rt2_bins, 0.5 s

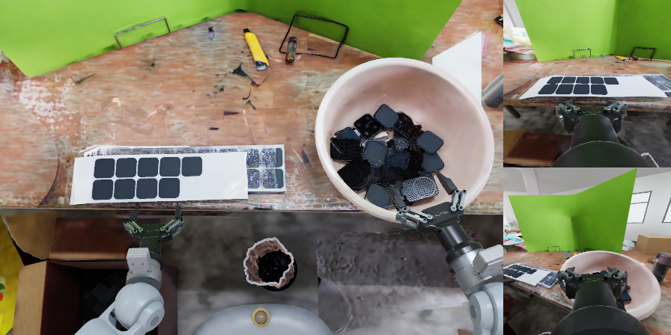R 417 -328 225, 92 25 -30, 26 -97 0, 101. L 445 249 3, 87 -2 -50, -2 -100 0, 101. Camera 186 21 1054, 31 -2 -95, -6 -100 0

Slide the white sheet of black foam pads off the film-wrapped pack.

0 128 128 128 128 128 128 0 128 128 133 128 128 128 0
